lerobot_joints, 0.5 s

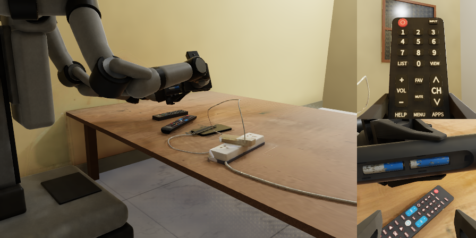R joints 0 44 3 -111 20 14 -65, 507 -162 170, 32 86 -40, 94 -33 5, 59. L joints -4 -18 9 -66 67 64 -32, 558 -84 159, 52 -78 34, 0 40 92, 45. Camera -258 -1025 341, 62 75 -25, 77 -64 0
{"right_j1.pos": -0.2, "right_j2.pos": 44.2, "right_j3.pos": 2.7, "right_j4.pos": -110.9, "right_j5.pos": 20.3, "right_j6.pos": 13.6, "right_j7.pos": -65.5, "right_grip.pos": 65, "left_j1.pos": -4.4, "left_j2.pos": -18.2, "left_j3.pos": 9.5, "left_j4.pos": -66.3, "left_j5.pos": 66.9, "left_j6.pos": 64.0, "left_j7.pos": -32.0, "left_grip.pos": 50}

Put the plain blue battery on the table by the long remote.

{"right_j1.pos": -9.3, "right_j2.pos": 37.4, "right_j3.pos": -2.8, "right_j4.pos": -99.6, "right_j5.pos": 16.0, "right_j6.pos": 7.4, "right_j7.pos": -71.7, "right_grip.pos": 67, "left_j1.pos": -4.4, "left_j2.pos": -18.2, "left_j3.pos": 9.5, "left_j4.pos": -66.3, "left_j5.pos": 66.9, "left_j6.pos": 64.0, "left_j7.pos": -32.0, "left_grip.pos": 0}
